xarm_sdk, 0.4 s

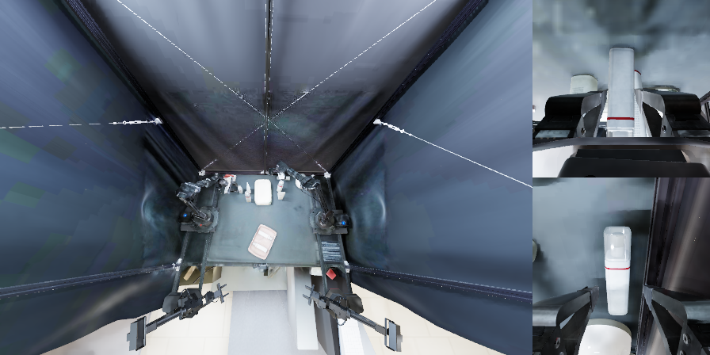R 389 -169 38, -1 -26 -97, 100 -2 0, 51. L 247 226 62, -9 -73 -68, 99 -12 0, 26. Camera -226 8 1254, 44 -1 -90, 1 -100 2
right.set_servo_cartesian([388.9, -169.2, 38.0, -179.9, 15.0, 89.0])
right.set_gripper_position(710)
left.set_servo_cartesian([246.8, 225.6, 62.1, -179.7, 47.2, 83.1])
left.set_gripper_position(367)

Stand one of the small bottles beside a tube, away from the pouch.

right.set_servo_cartesian([386.3, -172.2, 21.3, -179.5, 15.4, 88.4])
right.set_gripper_position(686)
left.set_servo_cartesian([246.2, 225.5, 60.5, -179.6, 47.3, 83.2])
left.set_gripper_position(0)
